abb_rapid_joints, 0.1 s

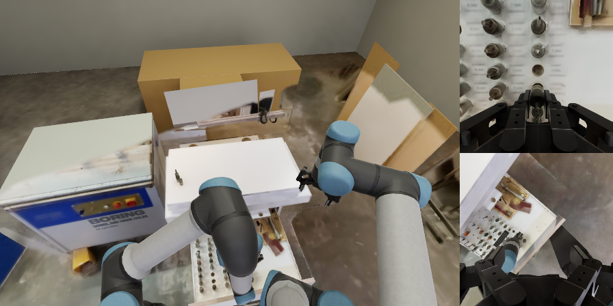R joints -203 -116 116 -88 -91 17, 327 -301 313, -3 0 -100, -64 -77 2, 85. L joints -252 -34 121 -176 -90 -82, 272 -106 -223, 0 1 -100, 17 -98 -1, 17. Camera -102 -1 987, 69 -1 -73, -1 -100 0
T_ROB_R: MoveAbsJ [-202.9,-115.7,115.7,-88.4,-90.7,16.9], vmax, fine, tool0;
T_ROB_R: g_MoveTo 84.9;
T_ROB_L: MoveAbsJ [-252.2,-34.0,120.6,-176.4,-90.0,-82.3], vmax, fine, tool0;
T_ROB_L: g_MoveTo 17.1;

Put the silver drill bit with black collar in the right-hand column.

T_ROB_R: g_MoveTo 85.0;
T_ROB_L: MoveAbsJ [-252.2,-33.7,120.4,-176.5,-90.1,-82.3], vmax, fine, tool0;
T_ROB_L: g_MoveTo 0.0;
